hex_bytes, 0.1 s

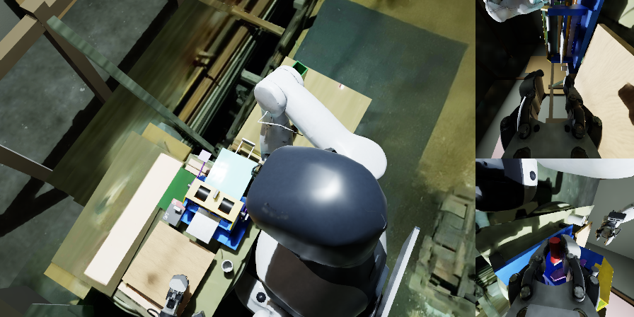R 85 1237 171, -21 63 -75, -29 -77 -57, 21. L -190 1176 -54, 33 0 94, 0 100 0, 34. Camera 1337, 0 95 31, 100 0 0

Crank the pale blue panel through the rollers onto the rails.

7EA7EF886800800800E5F800800800800800800B39
